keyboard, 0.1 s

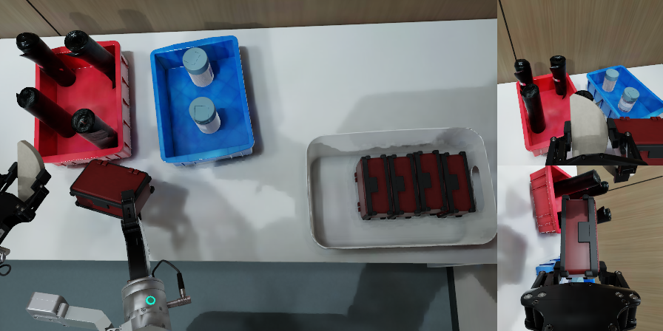R -245 667 105, -31 39 87, 8 -90 44, 46. L -394 618 150, 29 34 90, 95 -15 -25, 45. Camera 861, -9 96 25, 100 9 0

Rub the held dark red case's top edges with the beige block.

R> d4 r1 s1 k3 j1 x5 L> d1 f2 s3 i2 e3 j1 x4
